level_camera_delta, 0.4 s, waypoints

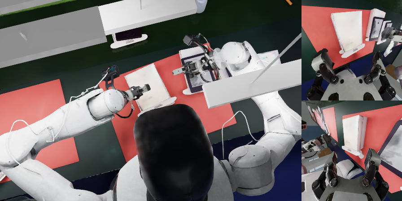R 116 1420 421, -78 62 -9, 58 77 27, 89. L -60 1405 334, 37 85 37, 84 -48 26, 120. Camera 1586, 0 98 21, 100 0 0

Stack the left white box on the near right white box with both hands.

done
